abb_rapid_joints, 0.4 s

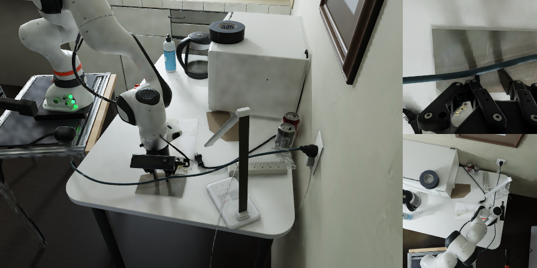R joints -49 38 -1 -109 1 149 -132, 404 -482 14, 1 -2 -100, -98 18 -1, 39. Camera 497 -1176 795, 5 76 -64, 100 -7 0
MoveAbsJ [-49.5,38.1,-1.1,-109.1,0.9,148.8,-131.6], vmax, fine, tool0;
g_MoveTo 39.0;

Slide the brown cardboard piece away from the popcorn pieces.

MoveAbsJ [-49.3,36.1,-0.5,-115.4,2.2,152.6,-127.5], vmax, fine, tool0;
g_MoveTo 39.6;
